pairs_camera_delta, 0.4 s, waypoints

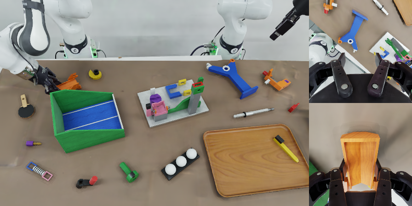R -423 -64 1101, 40 39 83, -36 -77 53, 50. L 436 -251 871, -30 46 84, -57 62 -54, 64. Camera 896, 2 -58 -82

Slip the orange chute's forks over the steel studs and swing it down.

R: position x=+9 y=-38 z=-58 rotation rx=+1.0 ry=-5.1 rz=+0.7 grip=-40 | L: position x=+0 y=+0 z=+0 grip=+1
